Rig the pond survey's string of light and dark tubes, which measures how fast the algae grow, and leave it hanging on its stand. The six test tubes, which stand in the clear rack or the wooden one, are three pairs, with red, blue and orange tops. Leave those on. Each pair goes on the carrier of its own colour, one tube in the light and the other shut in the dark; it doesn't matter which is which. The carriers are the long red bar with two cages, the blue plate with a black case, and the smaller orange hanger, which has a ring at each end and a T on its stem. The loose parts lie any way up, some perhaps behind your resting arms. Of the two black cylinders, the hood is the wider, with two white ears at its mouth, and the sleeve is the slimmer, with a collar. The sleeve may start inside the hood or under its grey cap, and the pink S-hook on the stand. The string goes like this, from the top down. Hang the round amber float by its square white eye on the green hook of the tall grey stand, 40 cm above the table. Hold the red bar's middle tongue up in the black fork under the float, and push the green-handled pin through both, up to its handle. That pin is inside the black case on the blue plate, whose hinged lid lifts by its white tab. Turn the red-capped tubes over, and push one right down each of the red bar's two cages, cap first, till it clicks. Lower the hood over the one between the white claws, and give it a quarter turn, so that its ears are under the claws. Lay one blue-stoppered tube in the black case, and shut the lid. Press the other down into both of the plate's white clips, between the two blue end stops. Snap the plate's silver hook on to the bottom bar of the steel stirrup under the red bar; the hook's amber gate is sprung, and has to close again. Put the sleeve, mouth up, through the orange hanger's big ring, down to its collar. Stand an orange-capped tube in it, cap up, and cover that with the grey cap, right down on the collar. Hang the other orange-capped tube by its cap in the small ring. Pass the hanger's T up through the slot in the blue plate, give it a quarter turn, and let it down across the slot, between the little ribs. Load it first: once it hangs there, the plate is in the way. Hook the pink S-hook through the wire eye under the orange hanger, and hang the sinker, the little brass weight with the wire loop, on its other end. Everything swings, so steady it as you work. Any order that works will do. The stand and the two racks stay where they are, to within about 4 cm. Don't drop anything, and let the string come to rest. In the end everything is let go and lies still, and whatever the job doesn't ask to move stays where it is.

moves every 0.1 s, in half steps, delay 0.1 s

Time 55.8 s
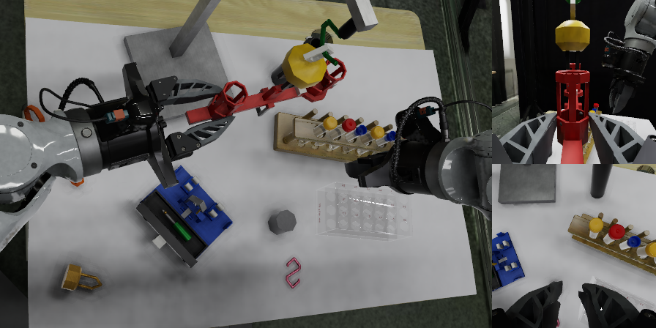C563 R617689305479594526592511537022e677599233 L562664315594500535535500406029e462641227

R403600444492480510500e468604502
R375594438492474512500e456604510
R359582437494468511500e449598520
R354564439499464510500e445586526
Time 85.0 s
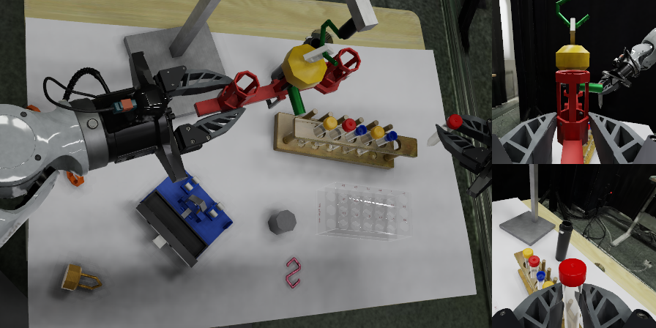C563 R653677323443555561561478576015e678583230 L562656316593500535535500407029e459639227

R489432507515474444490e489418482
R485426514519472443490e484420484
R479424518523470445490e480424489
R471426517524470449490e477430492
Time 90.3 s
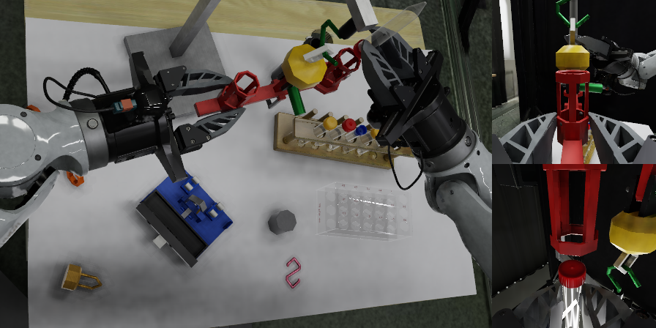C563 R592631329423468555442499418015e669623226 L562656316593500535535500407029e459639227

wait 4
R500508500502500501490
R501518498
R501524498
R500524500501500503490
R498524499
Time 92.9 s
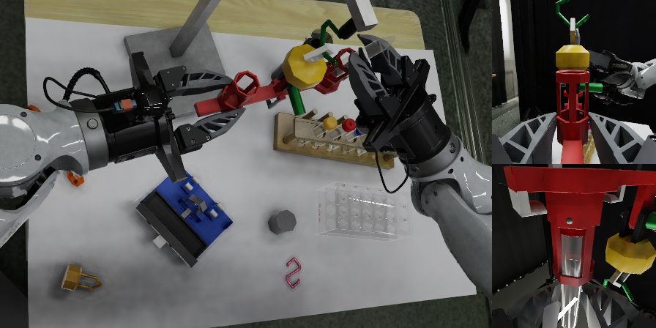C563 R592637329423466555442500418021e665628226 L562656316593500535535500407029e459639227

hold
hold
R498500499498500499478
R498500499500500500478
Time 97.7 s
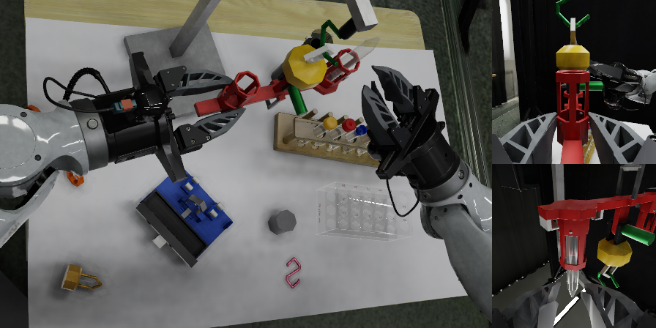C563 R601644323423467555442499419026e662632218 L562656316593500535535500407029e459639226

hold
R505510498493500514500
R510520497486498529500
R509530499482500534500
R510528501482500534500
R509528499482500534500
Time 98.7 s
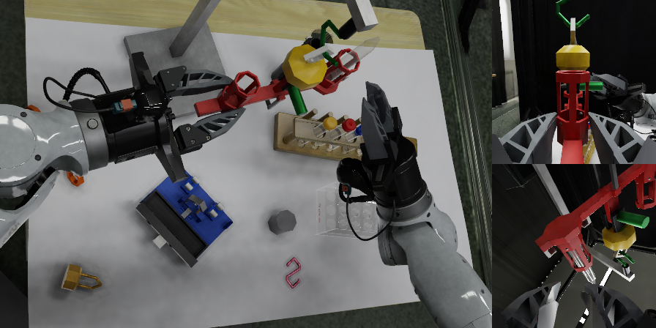C563 R605652321442450564453456423026e652642216 L562656316593500535535500407029e459639226

R509528499482500534500
R509526499482500534500
R510528497482500534500
R510528497482498534500
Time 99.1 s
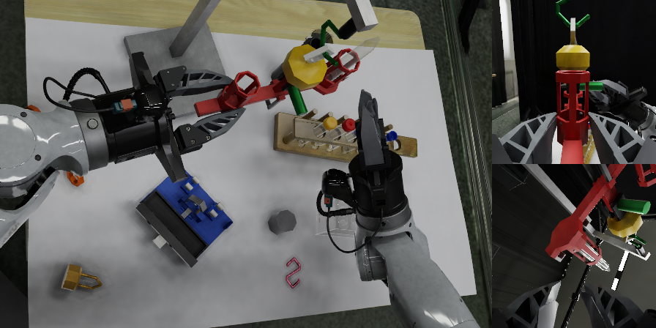C563 R607657321455445571467437430026e646646214 L562656316593500535535500407029e459639226

R510530497482498534500
R510528497482500534500
R510530495482500534500
R510530495482500534500
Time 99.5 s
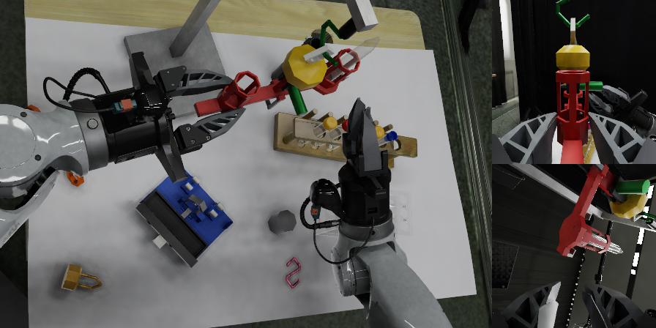C563 R610663321468445577486422439026e641648211 L562656316593500535535500407029e459639226

R510530497482500534500
R510530497480500533500
R510528497480498533500
R508528496482498534500
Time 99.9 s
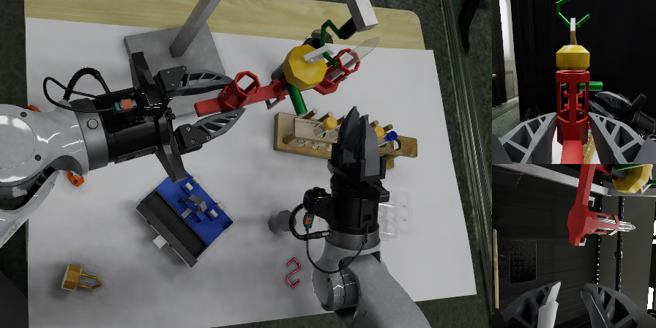C563 R612669320481450584507414450026e637650208 L562656316593500535535500407029e459639226

R510528497483500532500
R510528497482500534500
R510528495482500534500
R510528495482500534500
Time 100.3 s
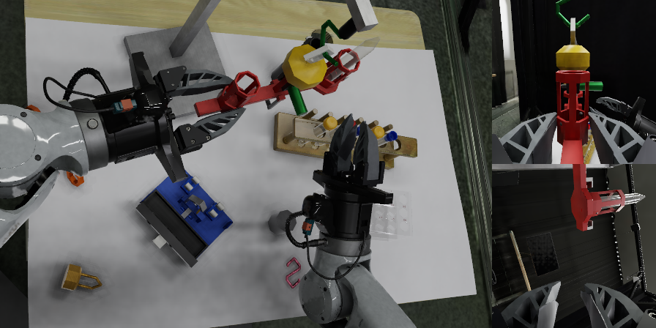C563 R614674320491456590526412460026e635650205 L562656316593500535535500407029e459639226

R510528497482500534500
R510526497482498534495
R510526495483498532495
R510526495483500532500
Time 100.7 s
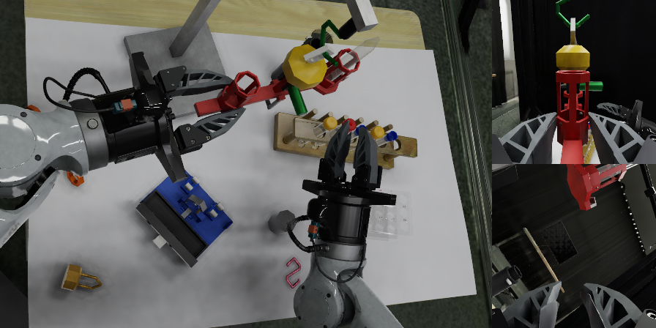C563 R616679320500467595548417472025e634649201 L562656316593500535535500407029e459639226

R508528496482500534500
R508526496482498534500
R510526495482498534500
R510526495483500532500
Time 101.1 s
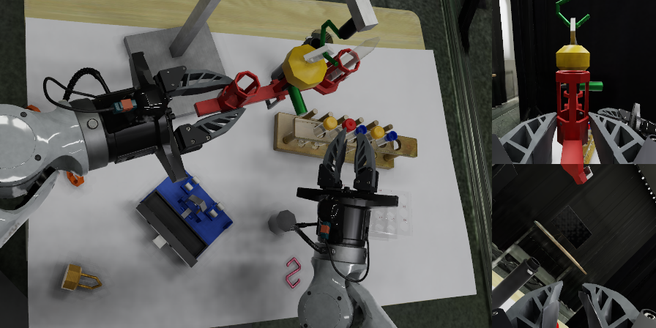C563 R618685319506481598568429482022e633648197 L562656316593500535535500407029e459639226

R510526495483500532500
R510524497482498534500
R510524497483498532500
R507512498490500518500
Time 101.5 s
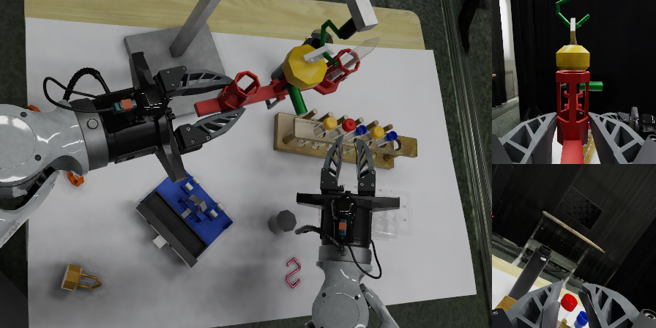C563 R620691318508496600584446491022e634646193 L562656316593500535535500407029e459639226

R505512498490500516500
R507518498488498521500
R508516496489498520500
R507514498490500518500
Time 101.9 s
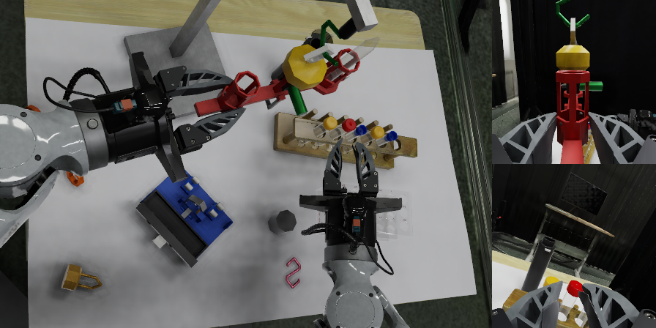C563 R622695318508507599592461496022e636644191 L562656316593500535535500407029e459639226

R505516498490500518500
R507514498492498516500
R507512498493498514500
R504510499494500513500
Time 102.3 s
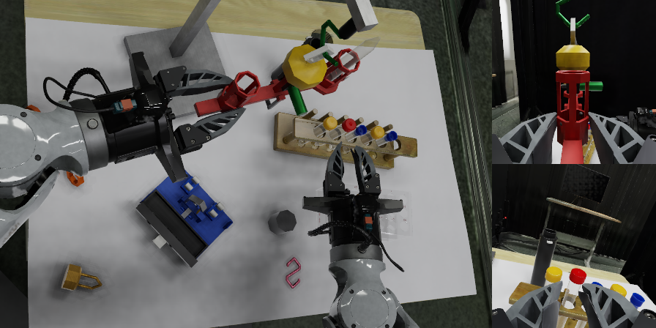C563 R623698317506514599596473498022e637643191 L562656316593500535535500407029e459639226

R503510499492500512500
R503510499492498512500
R504508499494498511500
R504508499495500509500
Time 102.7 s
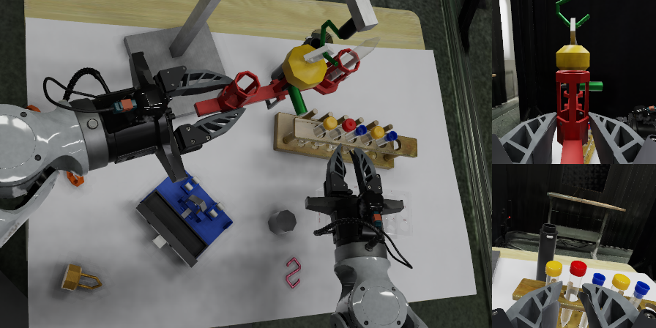C563 R624700317504520598598482499022e638642190 L562656316593500535535500407029e459639226

R503508499495500509500
R502504501496500505500
R502506501496500505500
R503506499495498509500
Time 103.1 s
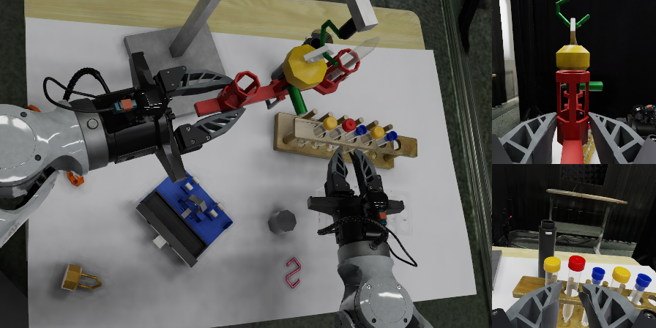C563 R624701317503523597599488500022e639642190 L562656316593500535535500407029e459639226

R503508499495498509500
R504506499496500507500
R503508499495500509500
R503508499495498509500
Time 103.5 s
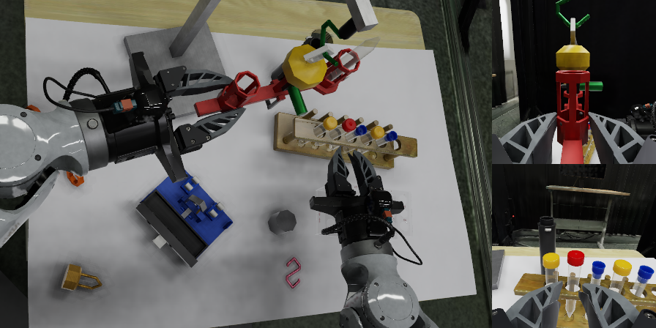C563 R625702317501526597600494500022e640641190 L562656316593500535535500407029e459639226

R504508499496498507500
R504506499496500507500
R502504501
hold
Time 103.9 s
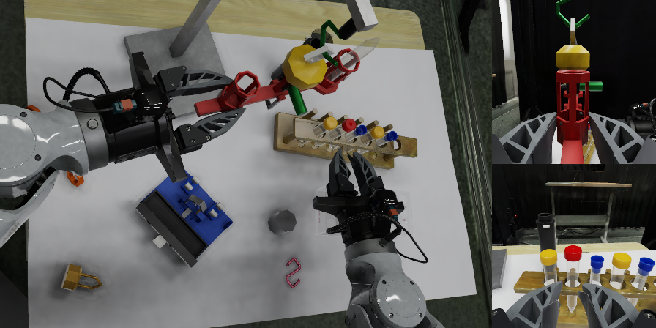C563 R625704317500529596600500500022e641641190 L562656316593500535535500407029e459639226

hold
hold
R500504513
R500508523
R500508530
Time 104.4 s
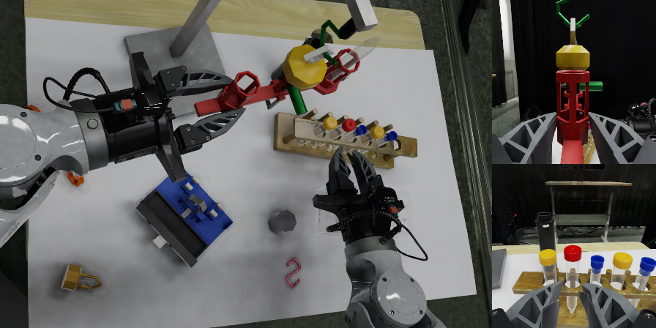C563 R625704318500529596600500501022e640641191 L562656316593500535535500407029e459639226

R499508523
R498508525
R497510527
R499508529
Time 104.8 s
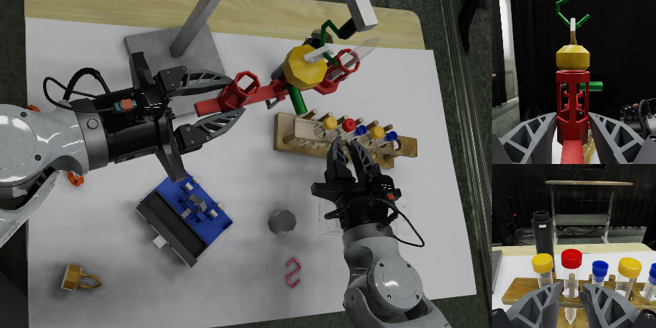C563 R626706322499529596600500501022e640644195 L562656316593500535535500407029e459639226

R500508525
R498508525
R497504514
R498502506
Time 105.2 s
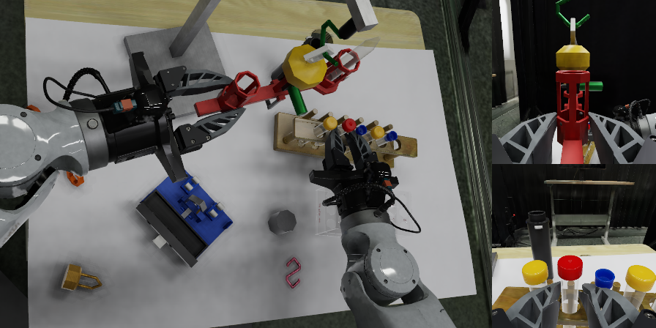C563 R626707327500529596600500501022e639646199 L562656316593500535535500407029e459639226

hold
hold
R497500501500500500478
R498500499500500500478
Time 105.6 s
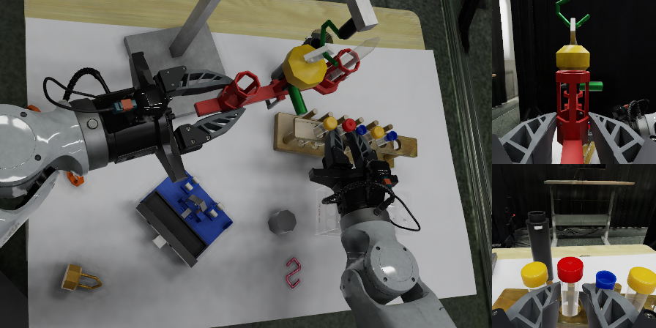C563 R626707328500529596600500501022e639646200 L562656316593500535535500407029e459639226

R498502499500500500486
R498502499500500500486
R498502499500500500486
R498490499
R498478499
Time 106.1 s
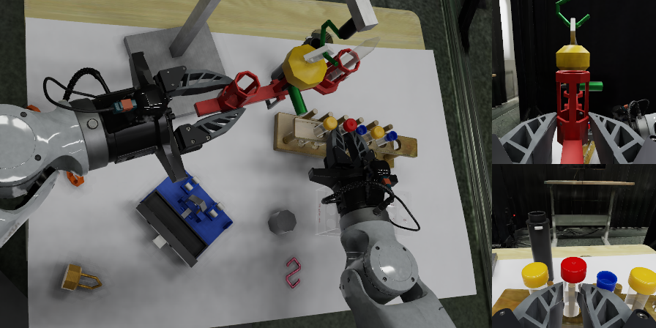C563 R626707328499529596600500501015e639647200 L562656316593500535535500407029e459639226

R502468501
R504480499
R504480499
R503476499
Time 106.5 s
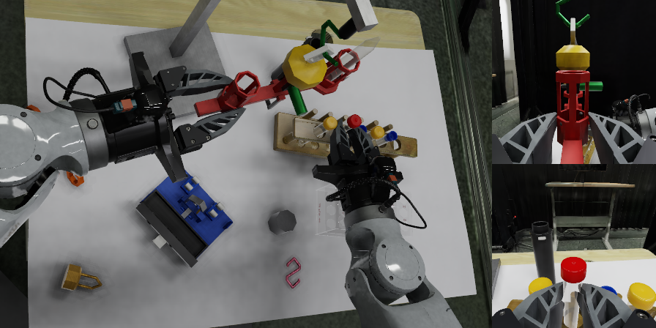C563 R625703328499529596600500501015e640645198 L562656316593500535535500407029e459639226

R503468499
R503468499
R504470499
R504476499
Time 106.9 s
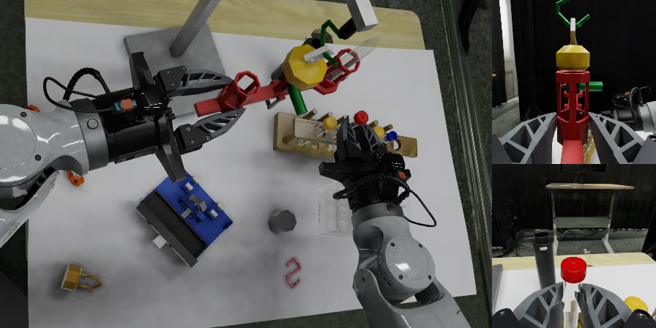C563 R625697328499529596600500501015e641644196 L562656316593500535535500407029e459639226

R503476499
R503472499
R502468501
R502468501
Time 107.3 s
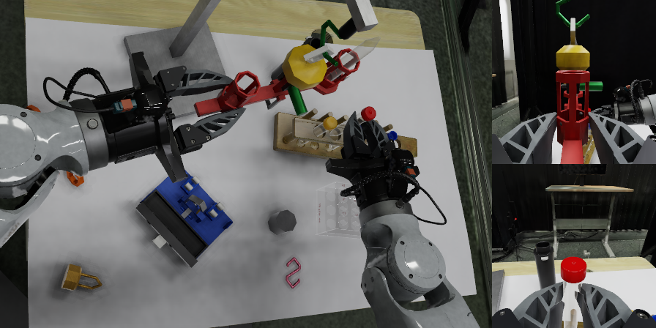C563 R625692328499529596600500501015e642642195 L562656316593500535535500407029e459639226

R503468499
R503474499
R503488499
R503496499
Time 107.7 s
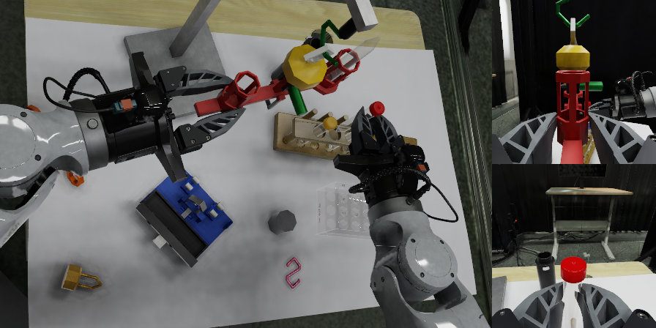C563 R625687328499529596600500501015e643641194 L562656316593500535535500407029e459639226

hold
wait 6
R496494492502496494490
R491488482505494487490
R489484477503494484490
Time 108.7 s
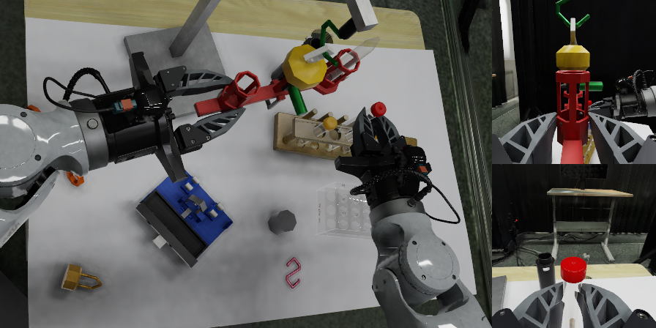C563 R625685327499528596600497502015e644640193 L562656316593500535535500407029e459639226

R487486476503492484490
R489488482504494489490
R489490482504494489490
R488486479503494486490
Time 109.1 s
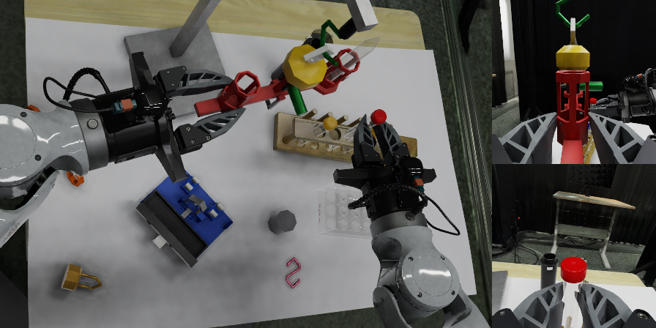C563 R623683324498526597599487506015e646637190 L562656316593500535535500407029e459639226

R487486476503492486490
R485486476503492484490
R489490482504494489490
R487490481503494491490
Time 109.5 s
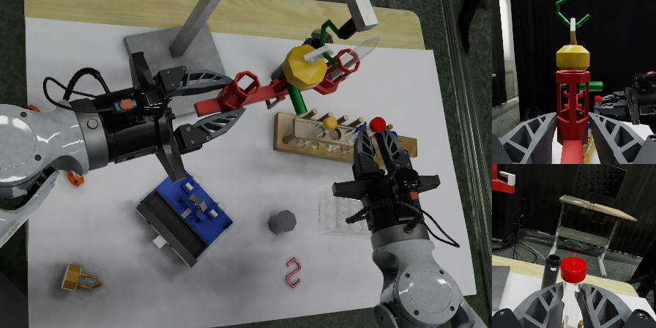C563 R621679319496523597596476510015e648633187 L562656316593500535535500407029e459639226

R488488479503494486490
R487486476503492484490
R487486476505492485490
R489490482504494489490
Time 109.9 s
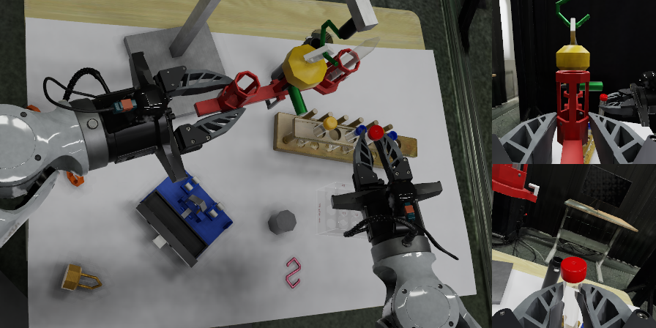C563 R619676315493521598593466514015e650630185 L562656316593500535535500407029e459639226

R489490482502494488490
R488486479503494486490
R487484476505494485490
R487486476505494485490
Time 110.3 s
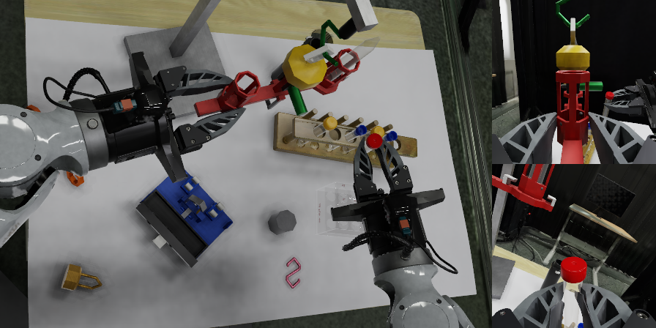C563 R617674312492519598589458516015e651627183 L562656316593500535535500407029e459639226

R491492484501494490490
R489492483502494488490
R487486481505494485490
R484486478506494483490
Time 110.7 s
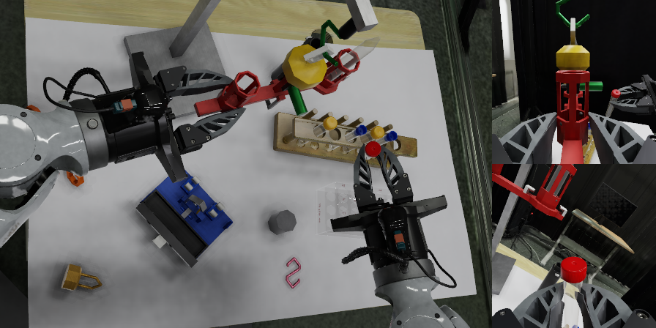C563 R615670308489516598583447518015e653623182 L562656316593500535535500407029e459639226

R486486480503492484490
R486486480504492482490
R486484480506492481490
R484486480506494481490
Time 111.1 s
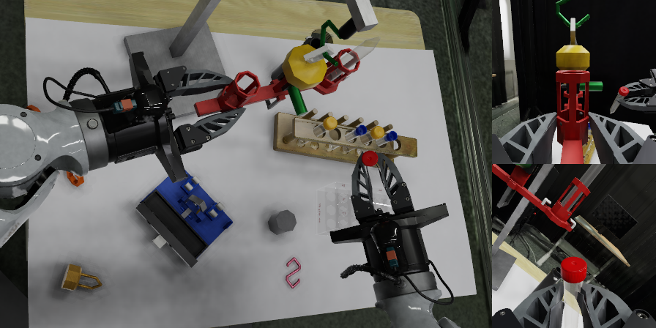C563 R612667304486514598574436519015e654619180 L562656316593500535535500407029e459639226

R487490483505494485490
R486488485505494485490
R484484484506494481490
R481482483507492479490
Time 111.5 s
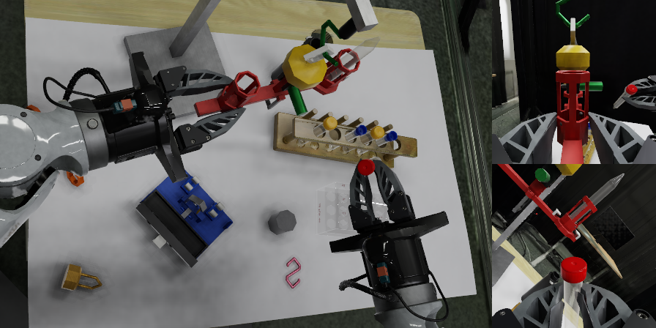C563 R610664301484511598564426519015e656616180 L562656316593500535535500407029e459639226

R486490487505494487490
R487490487505496487490
R484486486507494479490
R479484487508492477490
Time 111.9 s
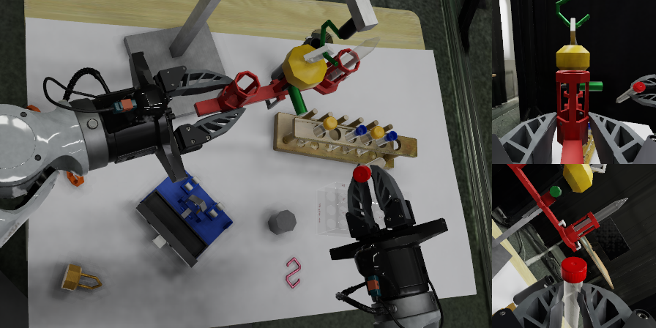C563 R608661299482509598555418518015e657614179 L562656316593500535535500407029e459639226

R479484487510492478490
R479482488510492476490
R482486490509494480490
R480484491509494480490
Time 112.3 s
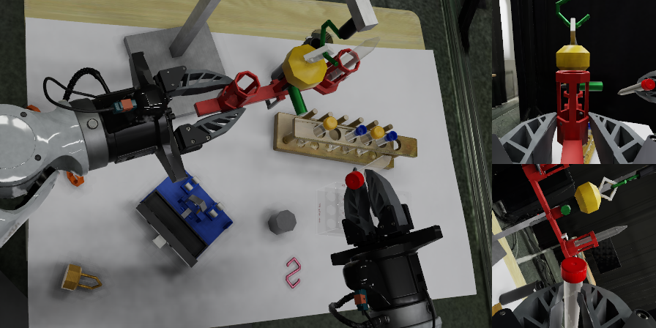C563 R604657297478505597539409514015e658612180 L562656316593500535535500407029e459639226

R478484490510494476490
R480486491509494480490
R479488493510494478490
R477486492513494475490
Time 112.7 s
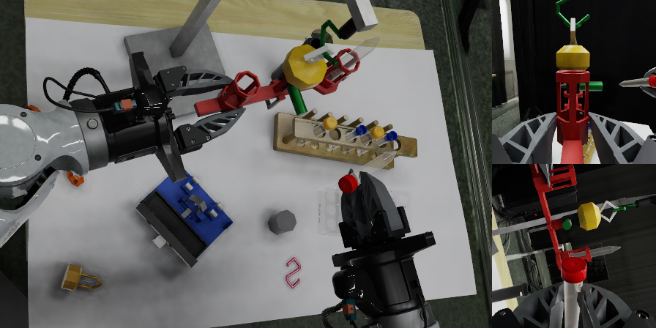C563 R600653295474501597521403507015e660611181 L562656316593500535535500407029e459639226

R480486495511496480490
R480486495509496480490
R478484497512494477490
R480486497511494480490
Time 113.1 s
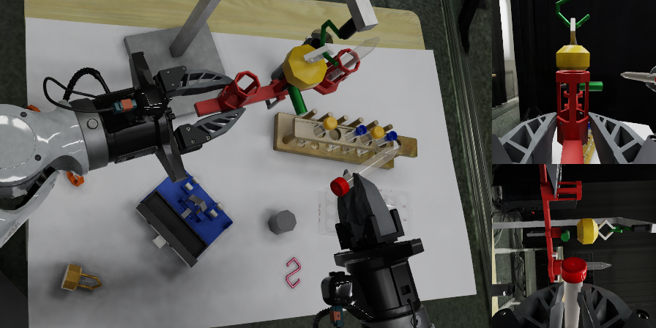C563 R596651294472498596506400500015e661611183 L562656316593500535535500407029e459639226

R482488498512496479490
R477484499513496475490
R479486499511496480490
R481486500511496480490
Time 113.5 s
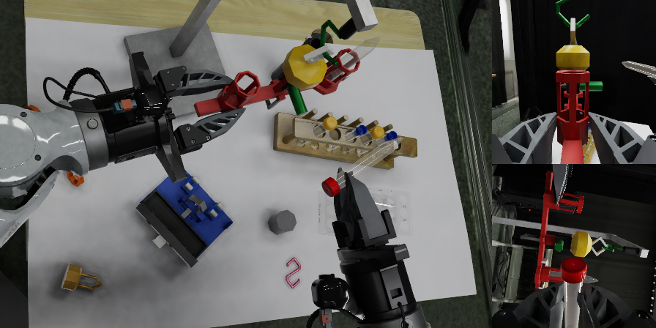C563 R592647293467494594488401490015e662612185 L562656316593500535535500407029e459639226

R478486501515496475490
R481486500513498481490
R480488502513498481490
R478486503515498475490
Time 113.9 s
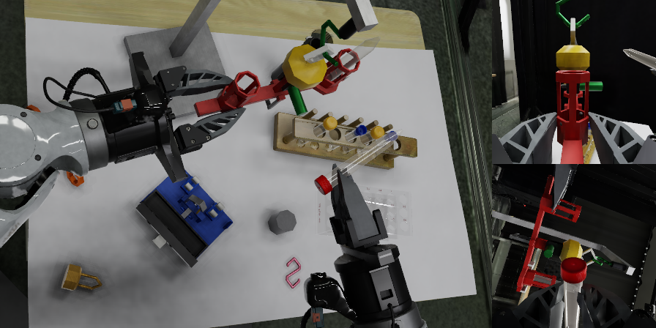C563 R588644293465491593475405481015e663613187 L562656316593500535535500407029e459639226

R482488504511498480490
R482488504512498483490
R478486507516498478490
R482490509513500481490
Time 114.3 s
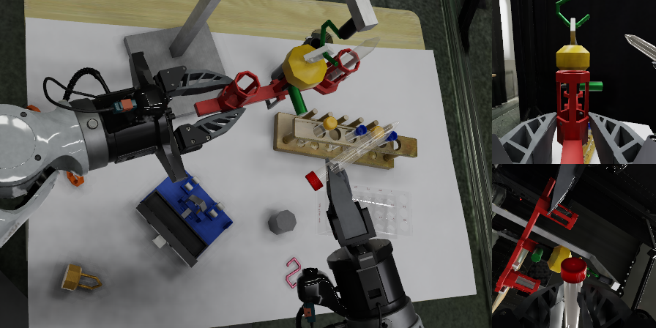C563 R584641294461487591459414470015e663616189 L562656316593500535535500407029e459639226

R483488511513500481490
R479488512516500478490
R482490511515500482490
R483492513513500481490
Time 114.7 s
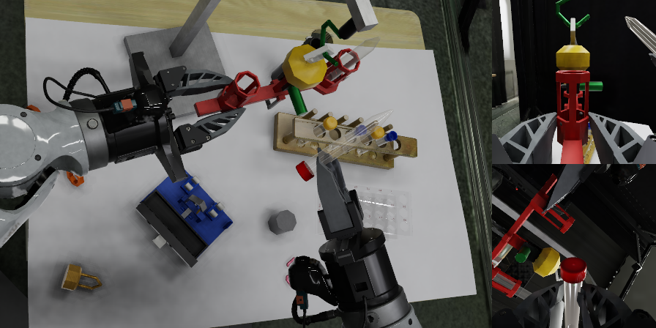C563 R580638295458483589447425461015e661620190 L562656316593500535535500407029e459639226

R482492517515500480490
R482490517515500482490
R482492517515502482490
R481490519515502480490
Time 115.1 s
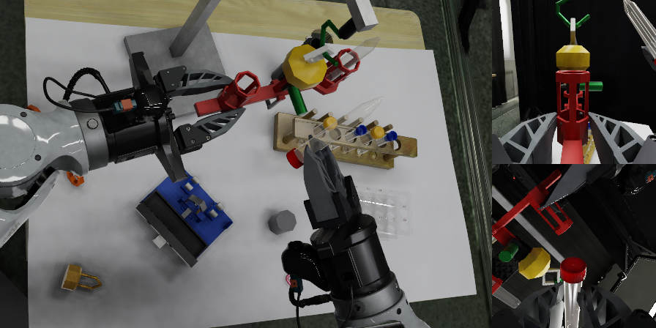C563 R576637298455480587437438453015e659624191 L562656316593500535535500407029e459639226

R482492521515502480490
R481492523517502482490
R481494523514502484490
R481492525514502484490
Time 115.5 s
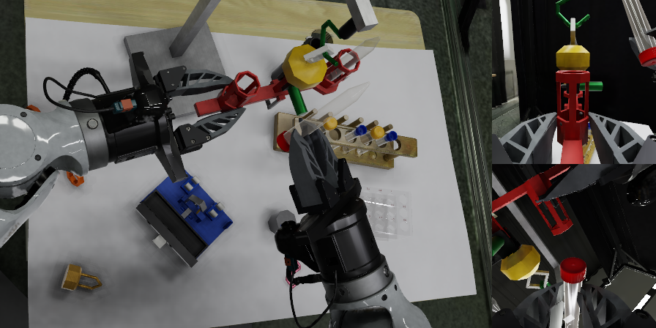C563 R571635302453477585429453448015e656630193 L562656316593500535535500407029e459639226

R488494517510502489490
R489496520510502489490
R485496520513502486490
R484494522513502486490
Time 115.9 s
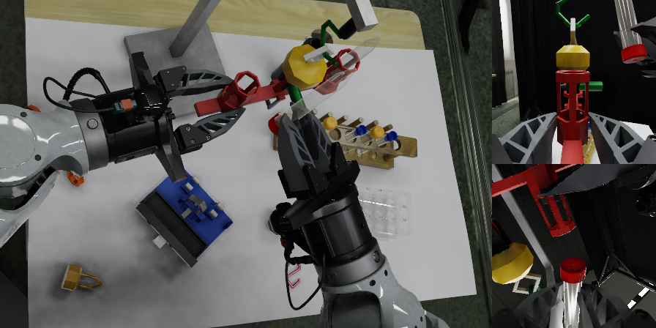C563 R569634305451475583425463445015e653634195 L562656316593500535535500407029e459639226

R487496521511502487490
R489494520510502489490
R490496518510502489490
R489496515510500491490
